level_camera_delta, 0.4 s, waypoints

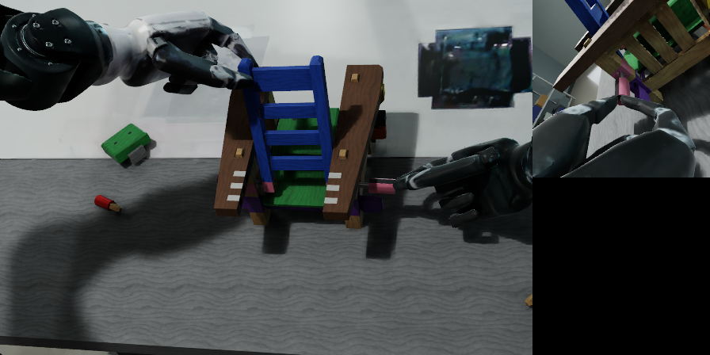R 19 644 486, -98 18 -2, 12 72 69, 3, tips 3 96 171, 6 125 181, -7 91 119, -28 92 121, -46 95 119. L -113 506 538, 84 48 -27, 19 21 96, 13, tips 14 109 162, 16 147 169, 22 103 108, 41 105 108, 58 110 105. Camera 720, -15 77 62, 98 19 0

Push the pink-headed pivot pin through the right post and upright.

R494501500500499500499t500500500i500500500m500500500 L500500500500500500487t500500500i500500500
